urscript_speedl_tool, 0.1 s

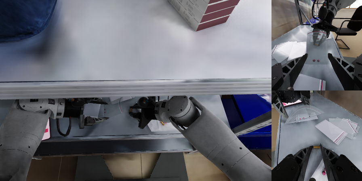R -2 661 251, -67 70 27, 37 0 93, 29. L -106 626 236, 88 45 13, 15 -1 -99, 67. Camera 668, 2 88 47, 100 -3 0

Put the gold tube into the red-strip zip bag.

speedl(in_tool([0.000, 0.000, 0.000, 0.00, 0.00, 0.00]), a=5) # right
rq_move(212) # right
speedl(in_tool([0.000, 0.000, 0.000, 0.00, 0.00, 0.00]), a=5) # left
rq_move(90) # left
